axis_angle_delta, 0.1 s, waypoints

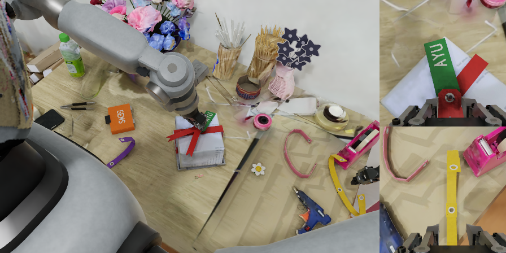R 528 -438 112, 18 15 -97, 64 -77 0, 34. L 448 27 132, 33 -6 -94, -18 -98 0, 29. Camera -14 -225 848, 50 31 -81, 52 -85 0

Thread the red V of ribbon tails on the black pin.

right position: 0.0 0.0 0.0; rotation: -0.59 -0.64 -0.50 0.1; gripper: 3.3
left position: -0.1 0.0 -0.1; rotation: 0.14 0.36 -0.92 0.1; gripper: 4.2
